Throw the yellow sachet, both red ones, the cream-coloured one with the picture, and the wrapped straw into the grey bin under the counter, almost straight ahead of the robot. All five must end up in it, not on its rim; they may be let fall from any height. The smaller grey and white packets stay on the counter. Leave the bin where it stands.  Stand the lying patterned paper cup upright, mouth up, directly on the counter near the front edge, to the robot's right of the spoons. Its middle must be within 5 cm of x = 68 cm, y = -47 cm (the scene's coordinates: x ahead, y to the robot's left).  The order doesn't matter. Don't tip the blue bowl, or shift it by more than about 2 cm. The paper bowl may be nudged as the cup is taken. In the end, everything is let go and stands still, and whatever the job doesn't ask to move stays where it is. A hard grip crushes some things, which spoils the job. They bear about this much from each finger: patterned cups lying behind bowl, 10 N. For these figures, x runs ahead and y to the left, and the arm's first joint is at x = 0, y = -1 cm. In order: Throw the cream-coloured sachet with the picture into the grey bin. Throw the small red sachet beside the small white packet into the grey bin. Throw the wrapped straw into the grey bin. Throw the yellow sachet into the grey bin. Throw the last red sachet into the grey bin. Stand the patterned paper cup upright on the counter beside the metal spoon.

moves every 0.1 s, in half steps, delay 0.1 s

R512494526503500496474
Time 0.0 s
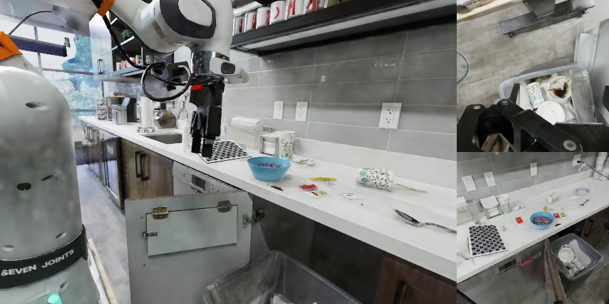C513 R482536373491598483462512592088e398434312

R524486554505498495474
R537480578505498493477
R532482573505498495487
R534482582505500495500
R537482588507500495500
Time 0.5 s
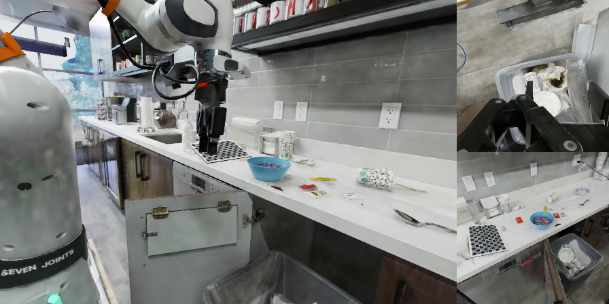C513 R487534381496599486461512591062e401433315

R540478597507500493500
R532482582507502497500
R534482584507502497500
R537484588507500495500
R542482599507500493500
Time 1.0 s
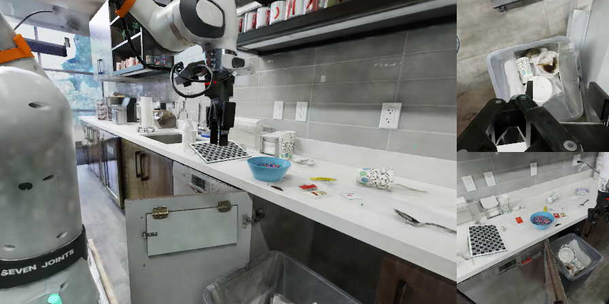C513 R493531394501599489460510591062e409430321

R532486582507500495500
R534488584505500495500
R538490586505500495500
R544488596507500493500
R539490579505500493500
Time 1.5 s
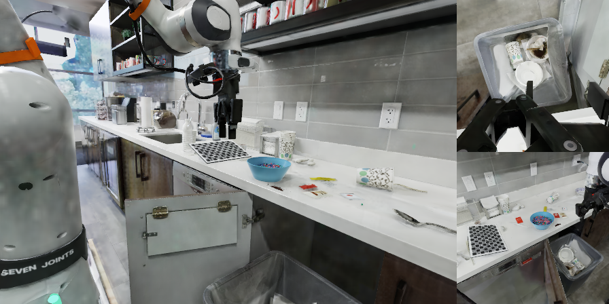C513 R498529408505600494459508591062e416428328

R543492579503500492500
R544494583503500490500
R549494594505500491500
R541494579503500492500
R543496581503500492500
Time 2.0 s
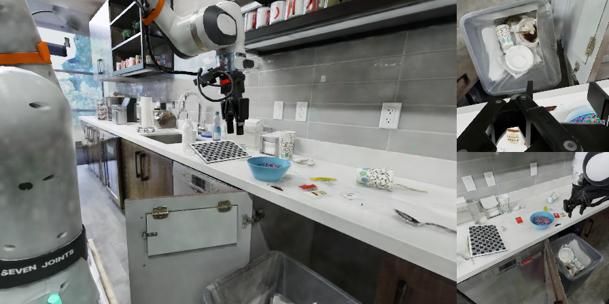C513 R505528422509600497459506591062e424428335

R546498584503498490500
R551496594506498489500
R541498579505500493500
R543498581505500493500
R546498586505500491500
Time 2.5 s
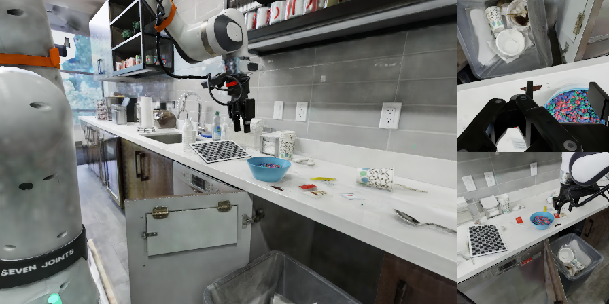C513 R511528435513599501458505590062e433429342

R550496596506498489500
R541498581503500490500
R542500583505500493500
R546498588505500491500
R550496596507498491500
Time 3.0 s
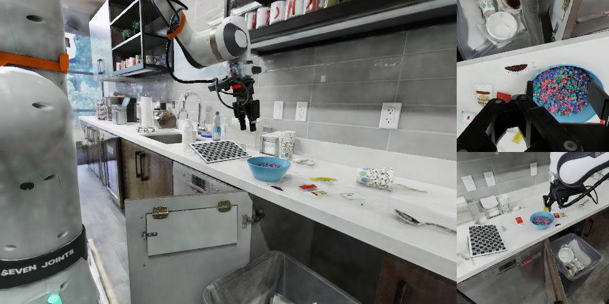C513 R517528447518598504457505590062e440432348

R541498581505500493500
R542500585505500493500
R546500588505500491500
R550500598506498489500
R542500583505500491500
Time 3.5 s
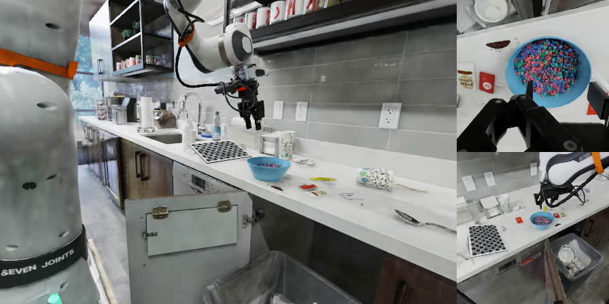C513 R523528460522597507455504589062e448436355

R544506585505500491500
R548512588507500491500
R552516597508500489500
R545514579505500491500
R547522580505500491500
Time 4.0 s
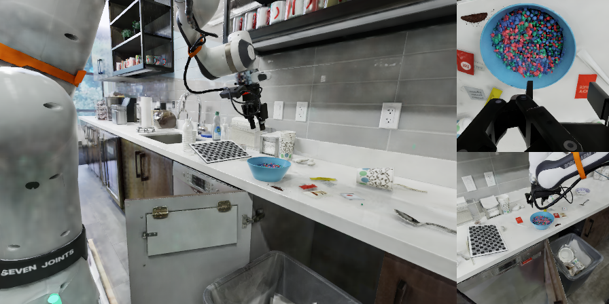C513 R529530475527596511454502589062e456443364

R548528582508500489500
R552534589508500487500
R544530573506500489500
R542538573505500491500
R542544573508500489500
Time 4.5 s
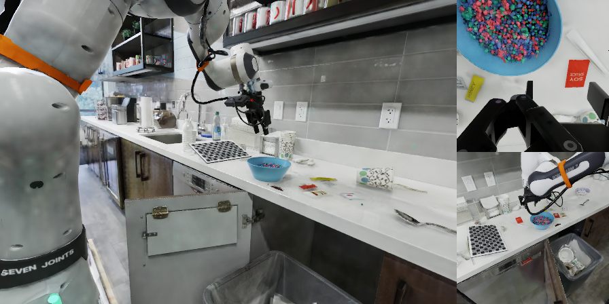C513 R535537487531594515453502588062e461451373

R547552578508498487500
R539542564506500489500
R539548564506500489500
R541550567508500489500
R542554569508500487500
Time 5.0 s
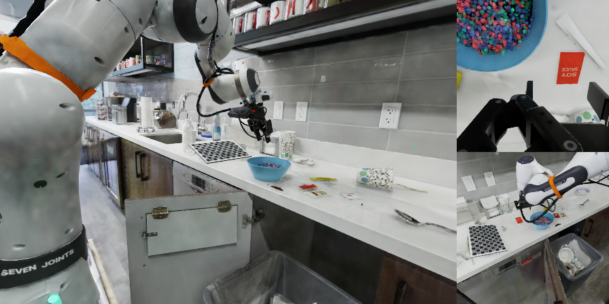C513 R540547497534592518452501588062e465461380

R538546560506500489500
R534544556506500489500
R533534551506500489500
R531528547506500489500
R528522541506500489500
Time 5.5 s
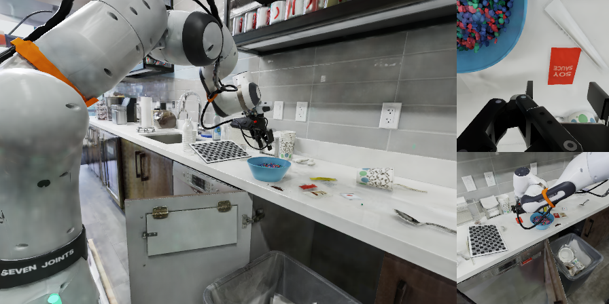C513 R543555504537591521451500587062e468470386

R525518536505500491500
R524514532505500491500
R522510528503502492500
R521508525503502492500
R519508525503502492500
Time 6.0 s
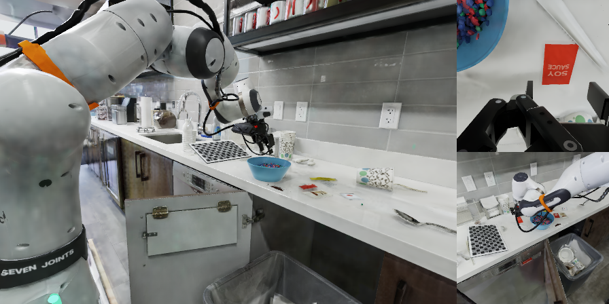C513 R545560509539589523450499587062e469476389

R519508523503500492500
R517506519503500492500
R516502515501502492500
R514498512501502492500
R513494510501502494500
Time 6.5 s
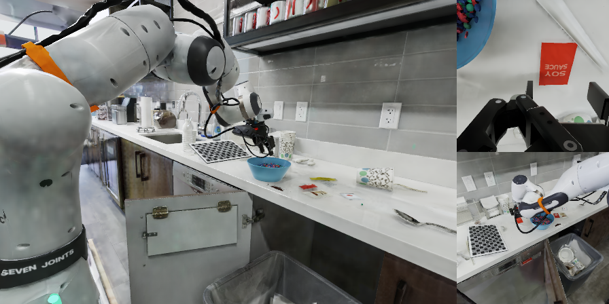C513 R546562511540589524450499587062e469479391

R511494510501502494500
R511494508
R509496505
R506498503
hold
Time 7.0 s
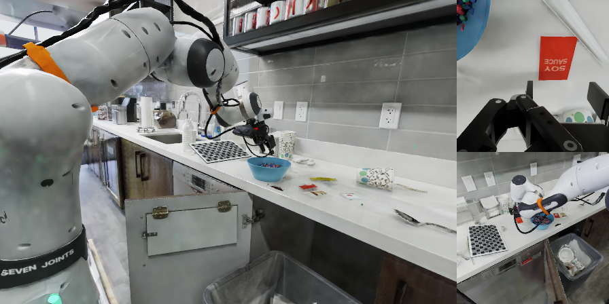C513 R548561512542588524451500587062e469481392

hold
hold
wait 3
R506524503500498500500
R513546510
R513544510
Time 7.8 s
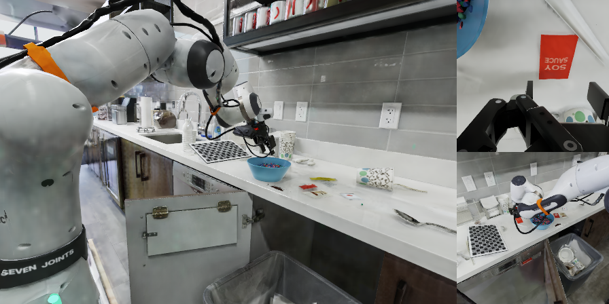C513 R548563512542588524451500587062e469483392

R518550515502496498500
R519546519503494496500
R521542521503494496500
R515530518503494496500
R513526518503494496500
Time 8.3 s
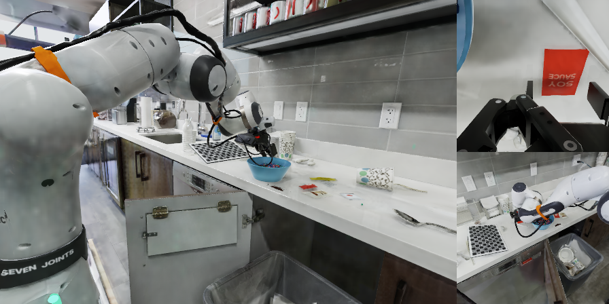C513 R551572513543587523451500587062e470490394

R512522516503492496500
R512518516502494498500
R510516514502494498500
R508516511502494498500
R505518509500492498500
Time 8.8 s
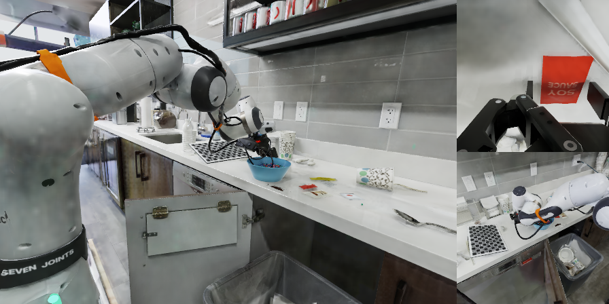C513 R552576514543587524452500587062e470495395

R505518507500492498500
R503516507500494498500
R503516505500494500460
R501516504500494500460
R500514502500494500460
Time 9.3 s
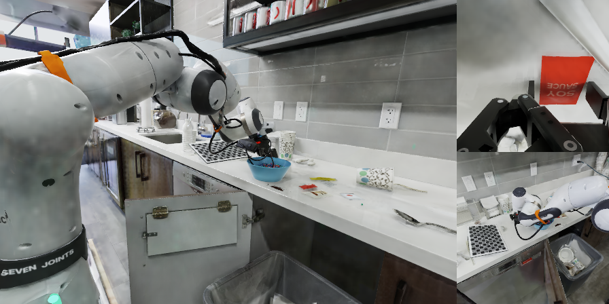C513 R553576515544586524451500587054e470496395

R498518500500494502460
R498518500500494502460
R498518500500494502460
R498518500500494502460
R498518500500494502490
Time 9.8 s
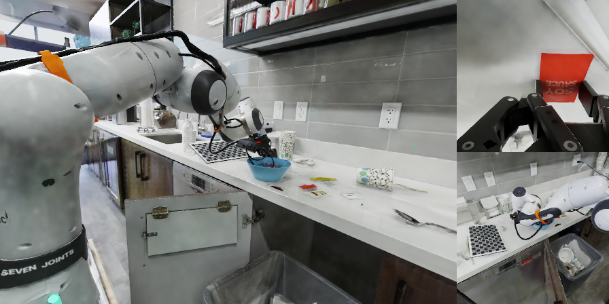C513 R553576515544586525451500587044e470496395

R498518500500494502490
R498518500
R496518497
R496518497
R496518497
R497518495
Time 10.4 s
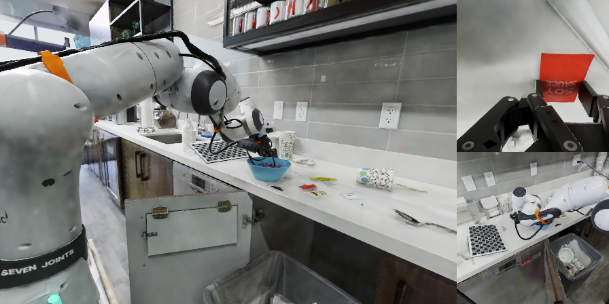C513 R553576515544586526449500586044e470497395

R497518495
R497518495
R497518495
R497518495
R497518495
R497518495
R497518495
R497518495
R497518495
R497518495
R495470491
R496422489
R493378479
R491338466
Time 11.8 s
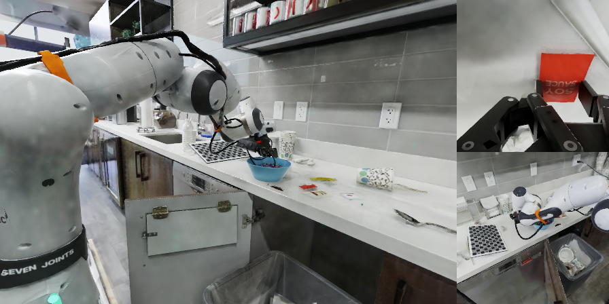C513 R554572516545585527449500586042e470494394

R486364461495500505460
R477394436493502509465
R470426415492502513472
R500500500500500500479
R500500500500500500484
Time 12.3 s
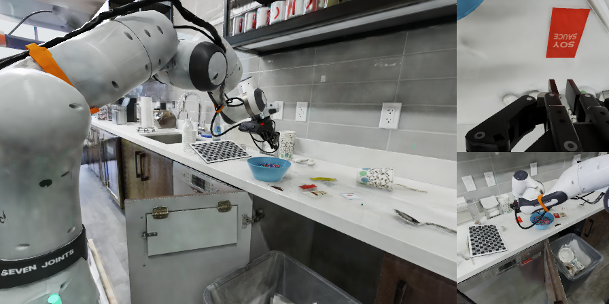C513 R555554512545585527449500586011e470482391

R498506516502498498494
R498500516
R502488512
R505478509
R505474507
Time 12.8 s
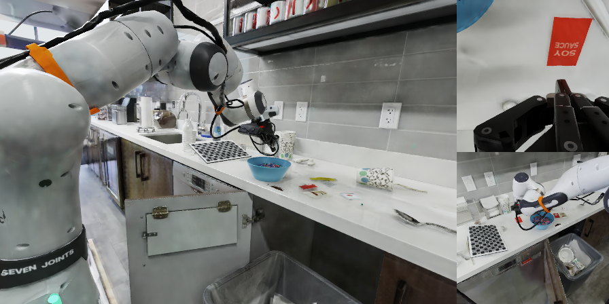C513 R554558512544586527449499586000e470482391

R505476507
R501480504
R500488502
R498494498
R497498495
